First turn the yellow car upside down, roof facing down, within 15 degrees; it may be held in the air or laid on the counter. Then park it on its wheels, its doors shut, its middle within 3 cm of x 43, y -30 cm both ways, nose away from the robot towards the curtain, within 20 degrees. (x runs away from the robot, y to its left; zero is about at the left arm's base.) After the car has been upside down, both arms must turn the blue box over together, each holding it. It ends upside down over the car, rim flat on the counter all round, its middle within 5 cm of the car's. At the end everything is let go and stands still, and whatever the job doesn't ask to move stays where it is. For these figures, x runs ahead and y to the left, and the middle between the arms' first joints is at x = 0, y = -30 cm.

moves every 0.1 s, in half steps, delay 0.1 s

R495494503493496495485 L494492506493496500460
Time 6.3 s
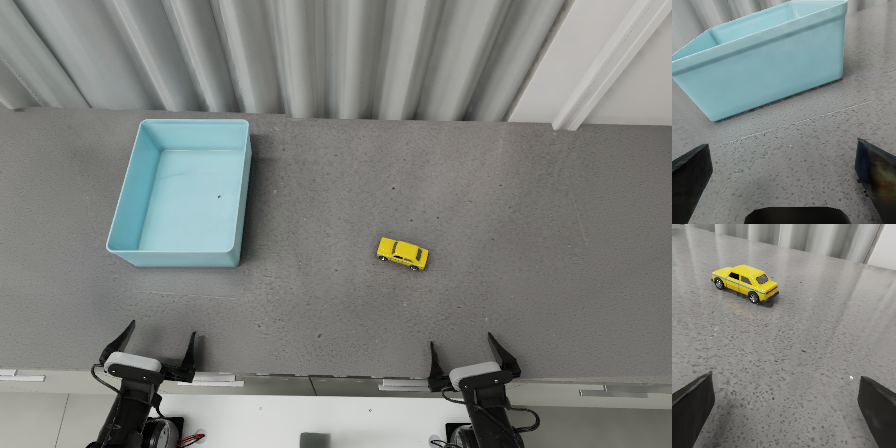C563 R558694289490535593598487515100 L423691292509528596595527483100

R489488504483492491485 L489482509486492499460
R475470521467480482492 L474454531472482495470
R464442541458470476500 L463428549463474491489
R453426571456460472500 L450414577458470487500
R446430591453454470500 L443414593456470484500
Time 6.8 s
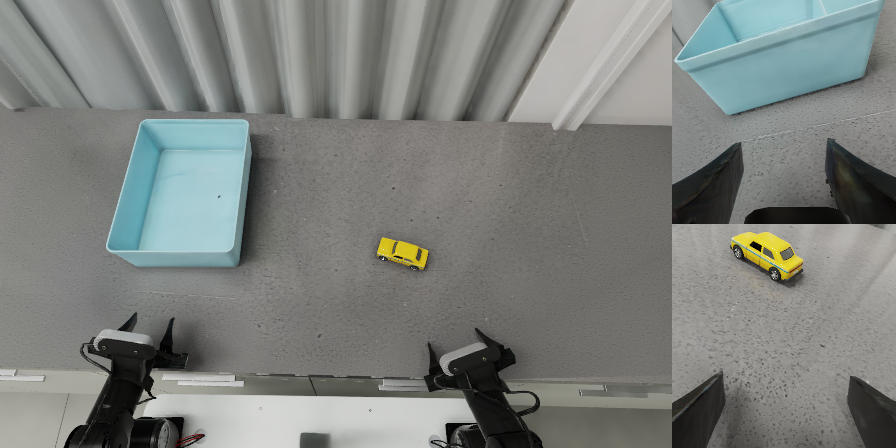C563 R554693291485558580593482531085 L418685297499545589597523489056

R439442611455444473500 L438422605459476480500
R435452620455440477500 L439428607461482476500
R428464629459432484500 L439442611464488474500
R428474631462428490500 L440452613467494471500
R428488629466426497500 L445474610470500469500
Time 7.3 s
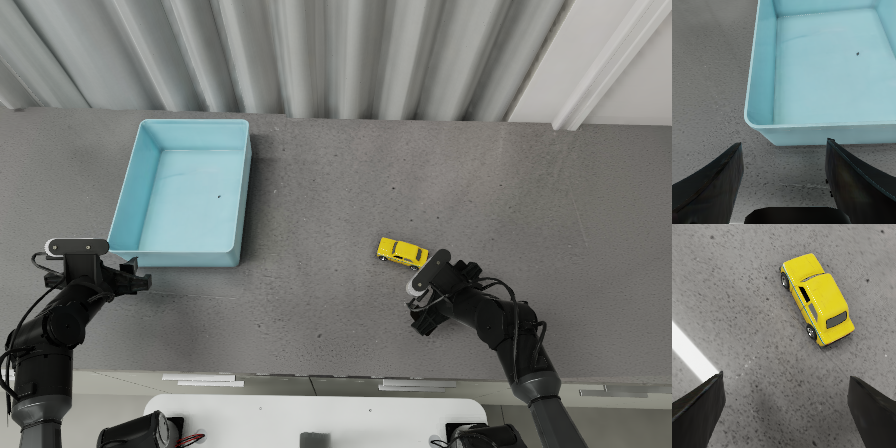C563 R542686313473586543567485573085 L403671320492570571600509502056

R430496623471426503500 L451488604473504465500
R443500590479442507500 L470496577480506470500
R456496560485456511500 L489496550487506477500
R472480523494476510500 L509486520496506484500
R480466502499488510500 L518476503501506490500
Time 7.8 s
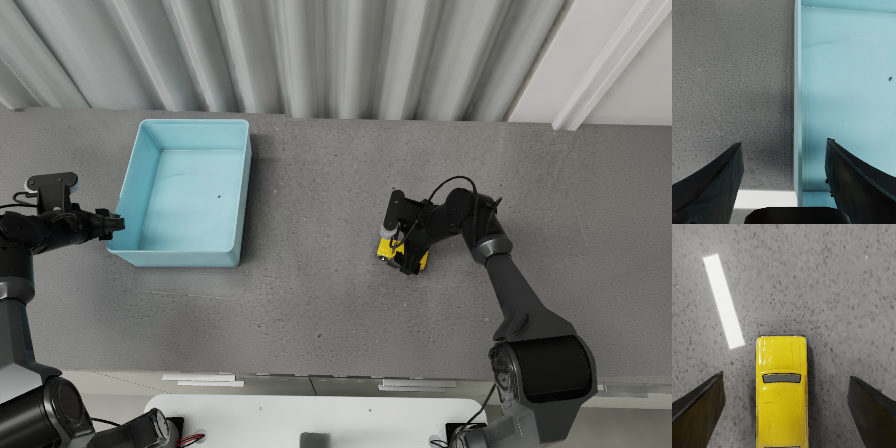C563 R532693336463592512532500595085 L391674339505583556600492503056

R487458489501494509500 L524468493505504493500
R489456488503496510500 L525466491506504494500
R489456488503498510500 L525466491506504494500
R489458488503498510500 L525468491506504494500
R491462492502498508500 L520470491504504495500
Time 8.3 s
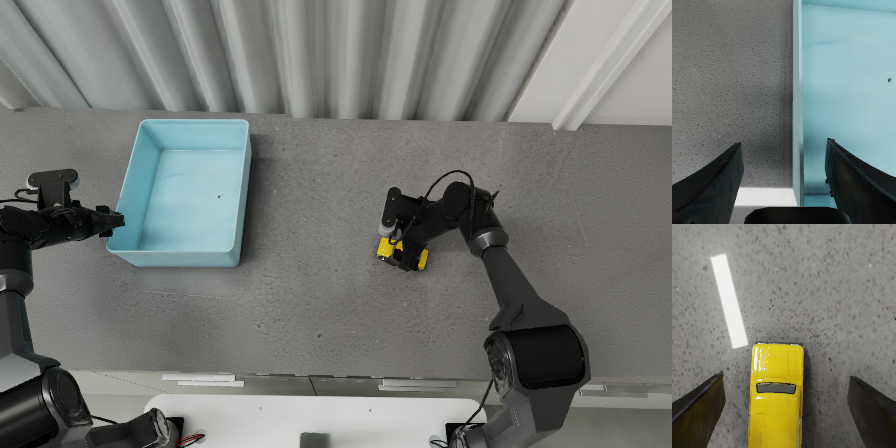C563 R531692336461592510530502596085 L391674340507583555599490502056

R494472494 L515478494
R498484497 L509488495
R499494498 L503496498
hold
hold
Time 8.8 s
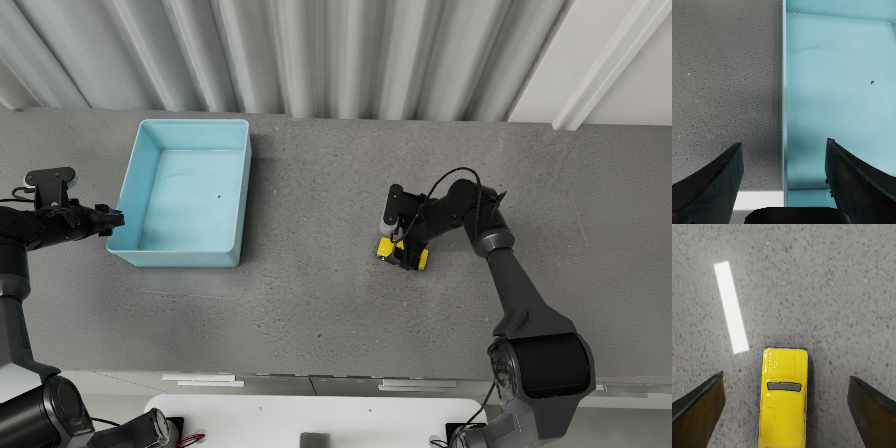C563 R530688335459590511529502596085 L394671339509582556599489501056

hold
R506512499500502500487 L502508508
R511524496500504500487 L503516514
R517544493500504500493 L505530525
R521556493502506499500 L509544536
R515558498 L509554532
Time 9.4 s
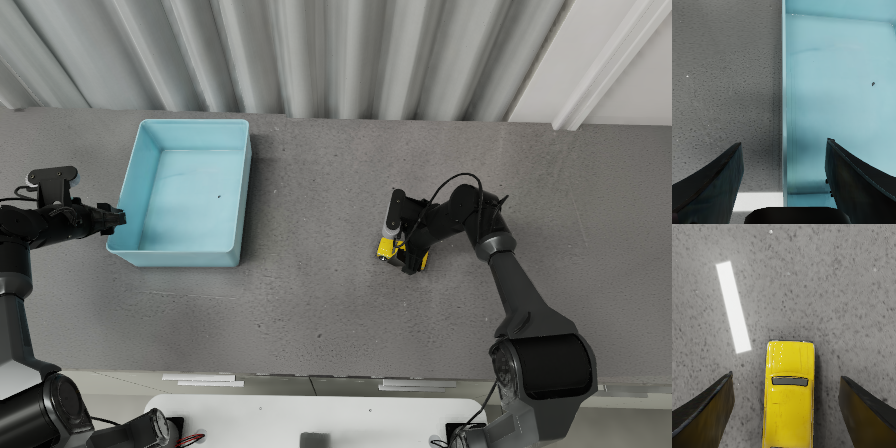C563 R532692334458590510529503596072 L394672341509582557599489500056

R510554501 L506556527
R504542502 L502552520
R504538502 L501550518
R503530501 L501544513
R503522501 L502536511
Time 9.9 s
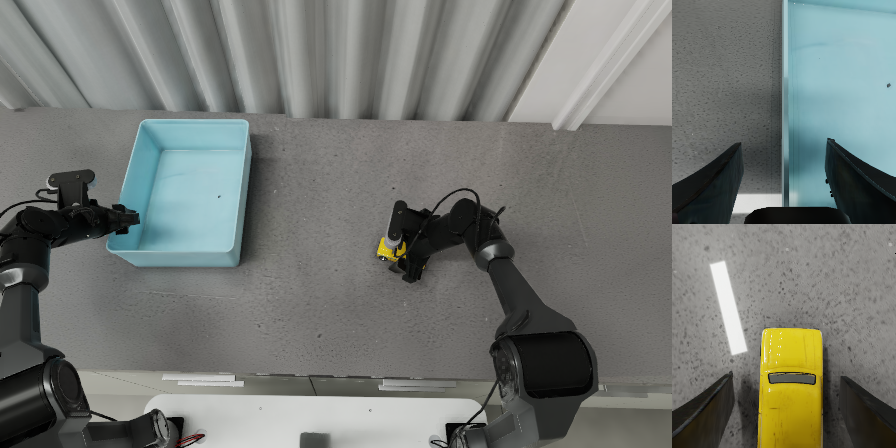C563 R533699333458590512531501595072 L395682345509582556599488501056

R503512501 L502524508
R502506499 L503514505
R502508499496502498460 L502502503
R503508501497500499460 L501494502
R504508502499500498460 L501494502500500500460
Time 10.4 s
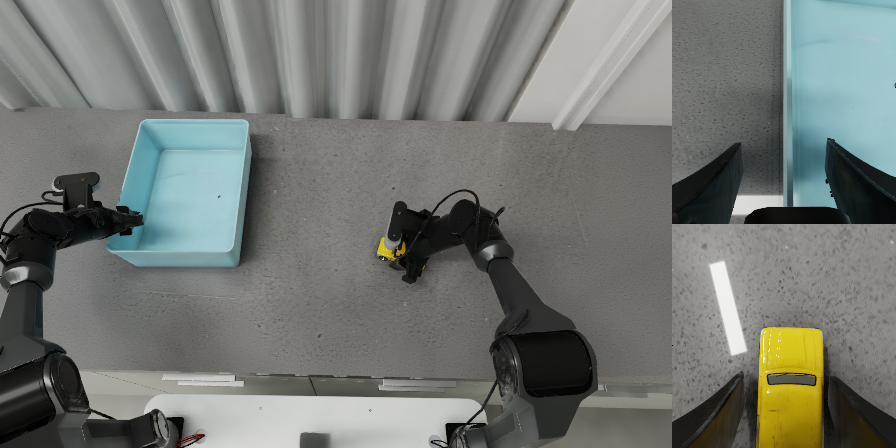C563 R533699334458590513531501595041 L395684346509582557599488501056

R503508501499500498460 L503496501498500501460
R503508501499502498460 L502500499498500501460
R503508501499502498460 L502502499498500501478
R503508501 L502502499498500501495
R502508499
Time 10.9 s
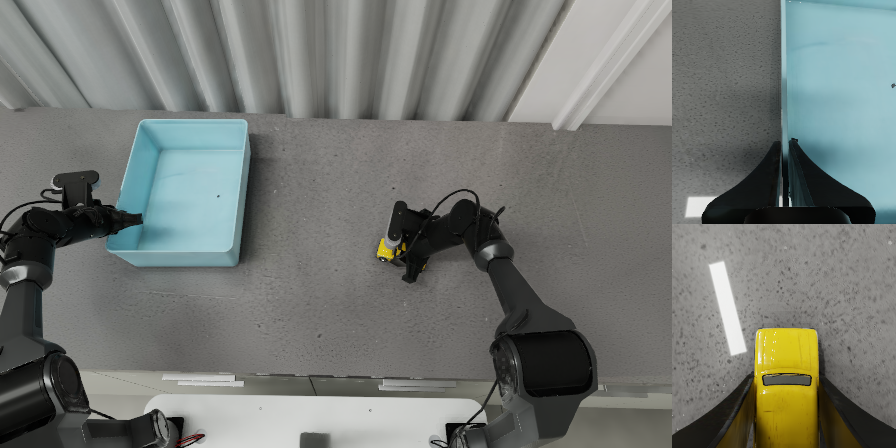C563 R533699334458590513531501595041 L395683346509582557599489500004

R502508499
R502508499
R502506499
R502506499
R502488499
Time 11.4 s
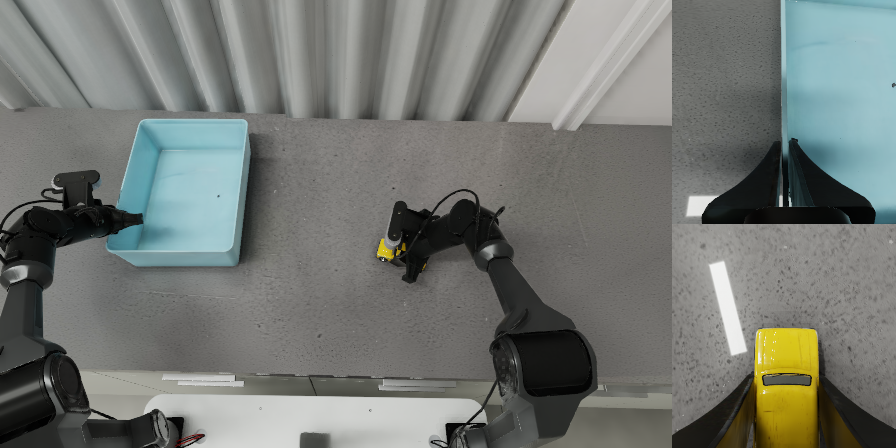C563 R533699334458590513531501595041 L395683346509582557599489501004

R502472499
R501444502503500501490 L501502497500502500497
R499418503508498502490 L501502495500506500497
R498414504512498505490 L501504495500506500497
R498402501517498506490 L502504492500514500497
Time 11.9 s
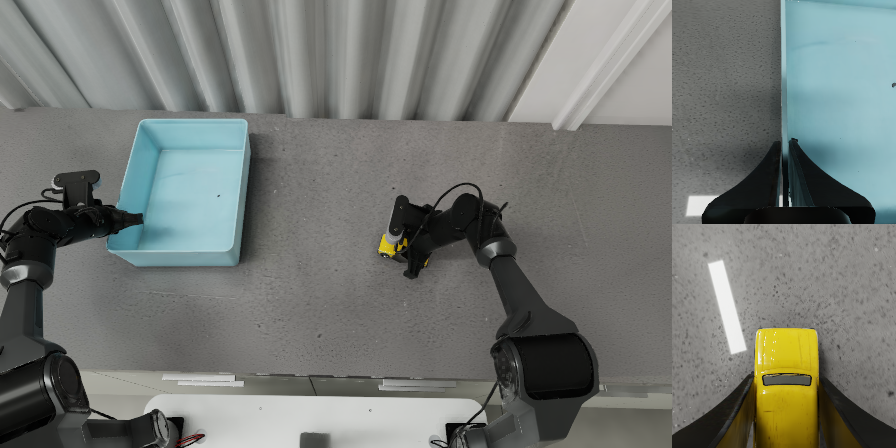C563 R533694334459590514531500595041 L395683346509582557599489500004

R498400501521500509490 L506504490500518500497
R498400501521500509490 L507504489499520498497
R496418500518500508490 L507504492499518498497
R493426500517500509490 L508504491499522498497
R493434500517500509490 L510504490499524498497
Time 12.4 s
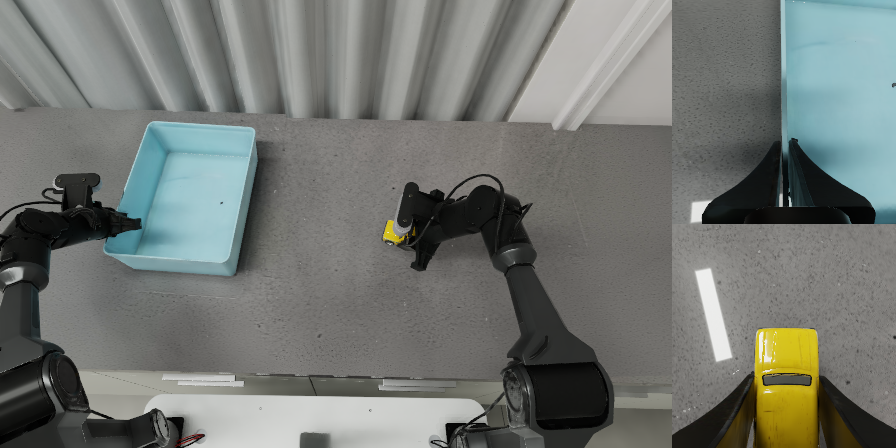C563 R534680335457588522531491595041 L395683345513582556599489492004

R493436500517500509490 L512504489499526498497
R493440500514500508490 L513504490499524498497
R493452500511498507490 L510504494499518498497
R492462502508498507490 L514506492499524498497
R492468502507498505490 L517506490499532498497
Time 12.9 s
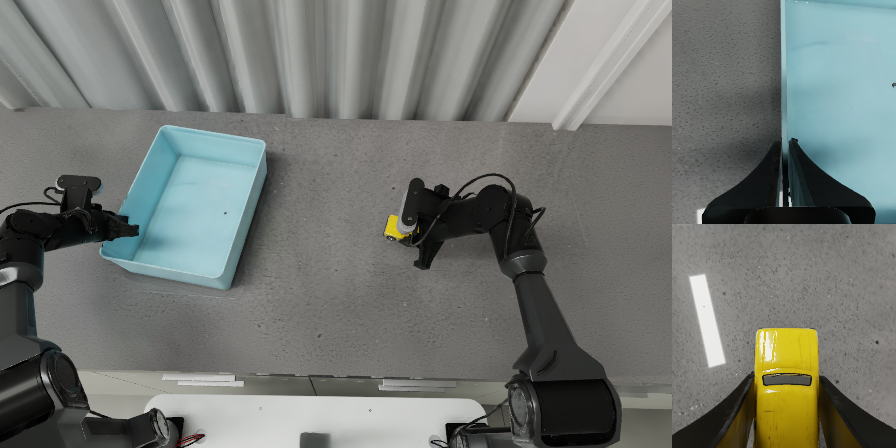C563 R534674334455586526531488594041 L396683343519582554598490481004

R493470504507500505490 L519506489499532498497
R493472504507500505490 L521506488499534498497
R493472504507500505490 L523506487501536497497
R492476502507500505490 L519506489501530497497
R496484500 L517504490501524497497
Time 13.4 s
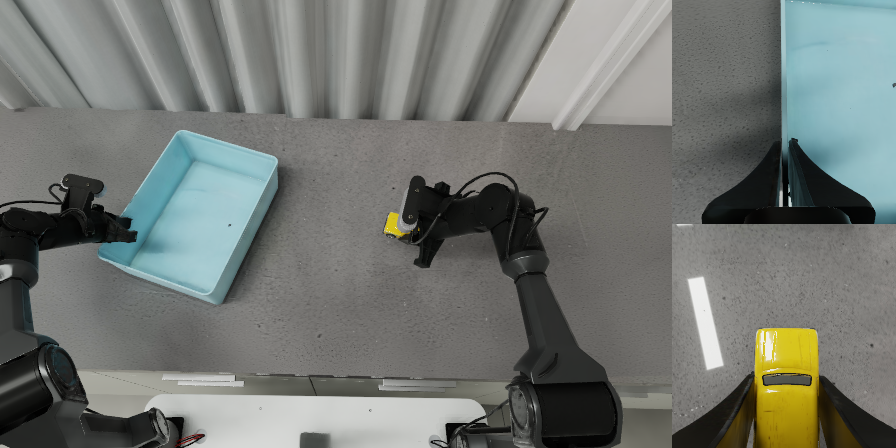C563 R534672334454585528531486594041 L398683342527582551593490466004

R498492501 L516506491498520497497
L512506493498516497497
L512506493498514497497
L509504492500512496497
L509506492500512496497
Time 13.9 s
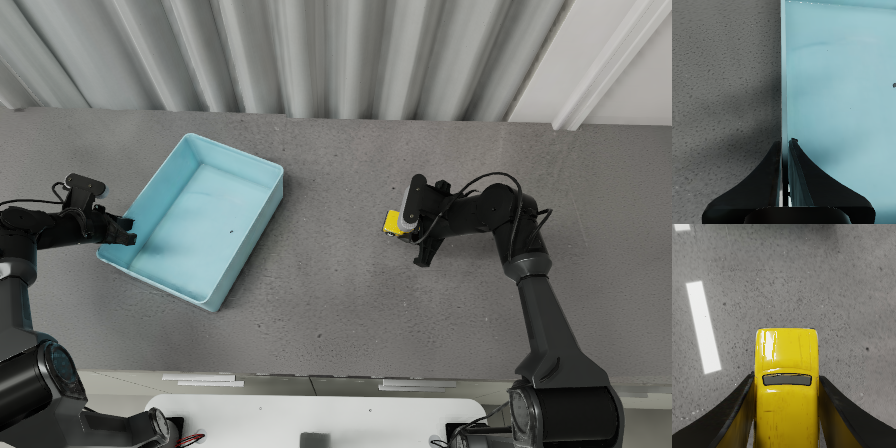C563 R533670334453584529532486594041 L399683342530582549591490461004

L510506494501512497497
L510506494499510498497
L509504495498508497497
L507504496498506497497
L505504497
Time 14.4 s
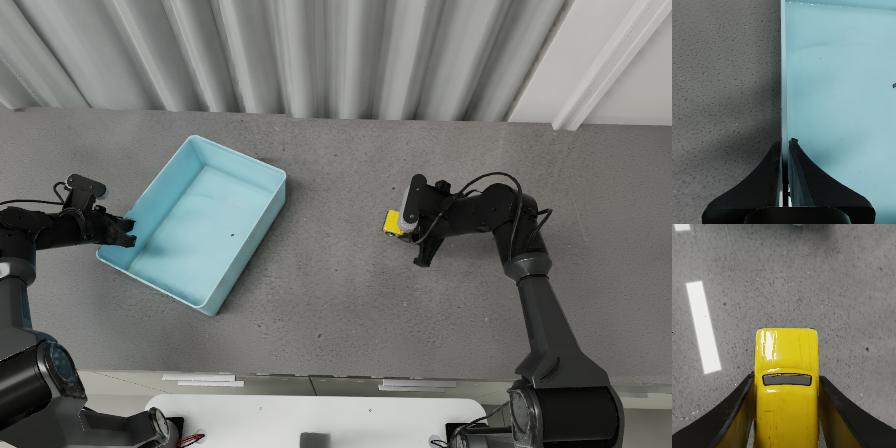C563 R533670334453584529532485594041 L400683342532581548590490457004

L503504498
L503504498
L502504499
R499488505510498494490 L502504499499498498540
R497474511520498491490 L501504497499498498540
R496438521547496482490 L500500500500498500531
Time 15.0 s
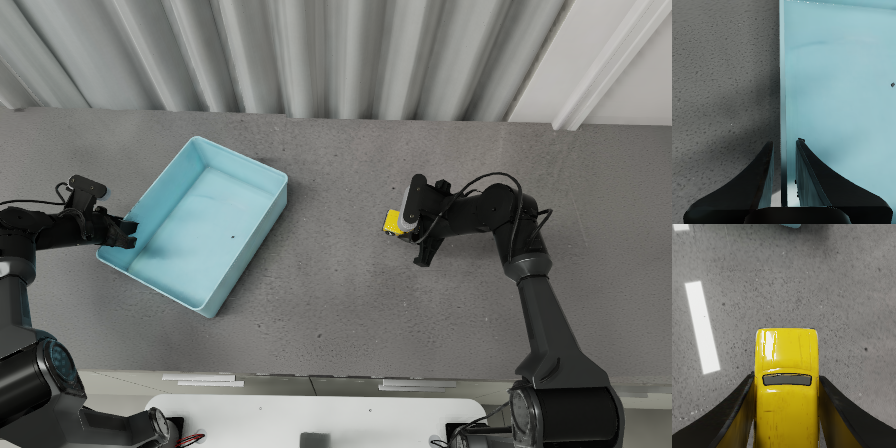C563 R533669334454583530532484593041 L401684341535582546589488455024

R495410531567494473490 L498492504504498502511
R495384535585492467490 L496480505506498503500
R496374537591494466490 L496468505506498503500
R498366536597494468490 L496442505511496503500
R499358538599496468490 L498420504514492504500
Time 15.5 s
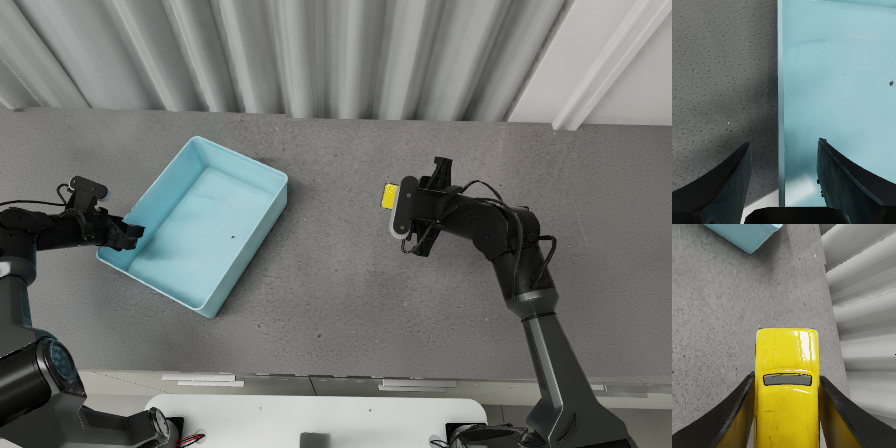C563 R531650339463567564519438576041 L401683341535581547589488455044

R498350533603498466490 L497416499505476501511
R496342530606498467490 L499422494497460499511
R492334523608500468490 L498438485487442498505
R489328513610500467490 L502450480485432497500
R485322502613500468490 L500462472483426498500
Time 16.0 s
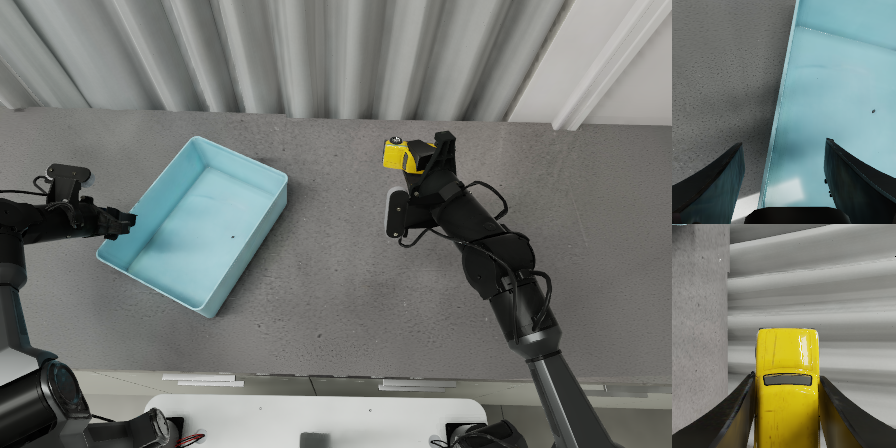C563 R529625344468524592501403525041 L401670339525583550596485477054

R478316490616500468490 L494468469485422502500
R473316474617500470490 L487474466489420504500
R469318462617502470490 L485482462491420508500
R466328453617504470490 L482490460496418509500
R463332443618504469490 L479498459497418511500
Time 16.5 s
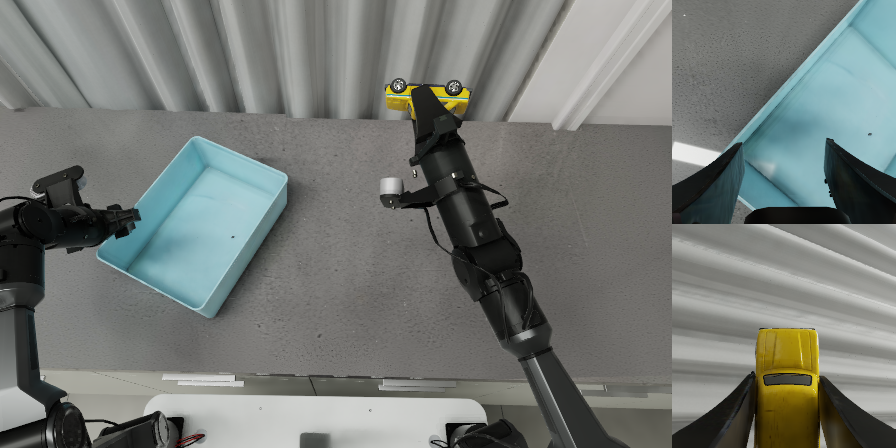C563 R526595344468468589482410461041 L403666330502590544594483531054

R465342430619504471490 L477504465502418512500
R466354420619506474490 L478506469507420512500
R472376415612506475490 L481512479513424511500
R475396413608506475490 L482516485516426512500
R481432426585506479490 L484512496516442512500
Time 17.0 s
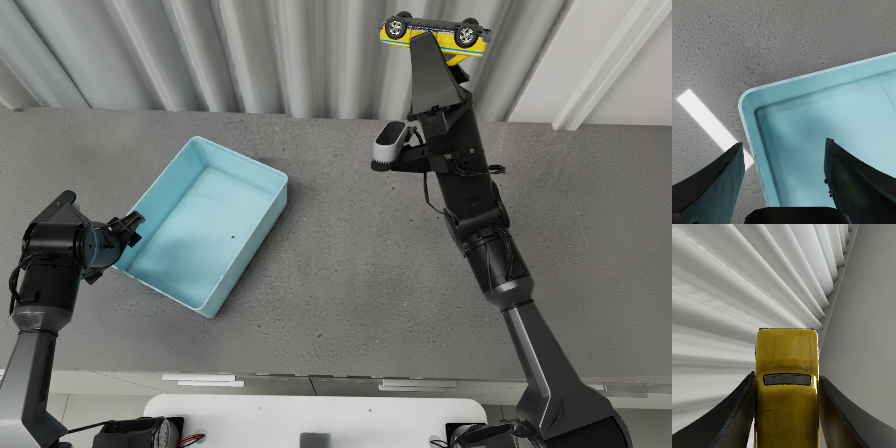C563 R522564334462418543467468411041 L405670320477591535558484580054

R482460441563504482490 L482506501514458513500
R485486465537502488490 L479498507511480515500
R486498483520500491490 L478492510509492516500
R488506495509500492490 L476490511505500518500
R488508500503500494490 L477488513505502518500
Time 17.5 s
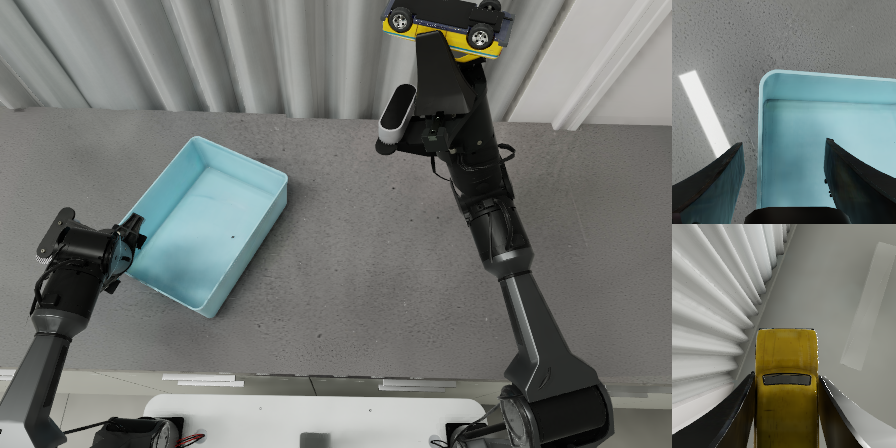C563 R521558327458412521465495406041 L406673319472590533542480589054

R489508502503500494490 L476488514505504518500
R489508502 L476488514505504518500
R491506501 L479490512504504516500
R494504501 L485492511504502511500
L491494508502502508500
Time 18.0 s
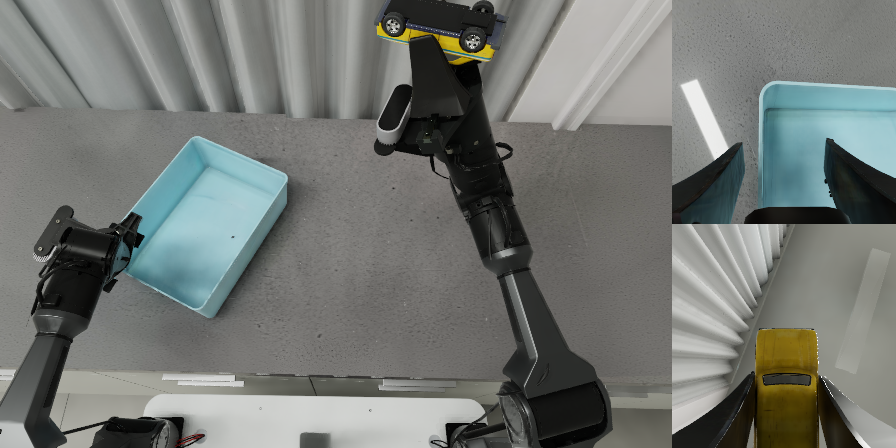C563 R520559327456413519465497406041 L403671320467588535544481588054

L493498504
L497500502
hold
hold
hold
